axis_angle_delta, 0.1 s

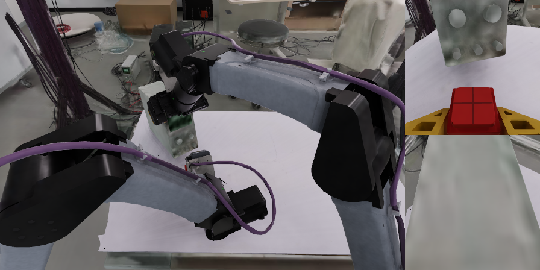R 407 75 171, 53 32 -79, 52 -85 1, 82. L 283 24 62, 90 32 -31, 34 -94 -2, 33. Camera -71 -9 552, 71 2 -70, 2 -100 0

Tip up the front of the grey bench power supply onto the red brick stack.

right position: 0.0 -0.1 1.4; rotation: 0.62 -0.02 -0.78 1.3; gripper: 4.1
left position: 1.0 -0.9 -1.1; rotation: -0.81 -0.37 0.45 1.2; gripper: 0.0
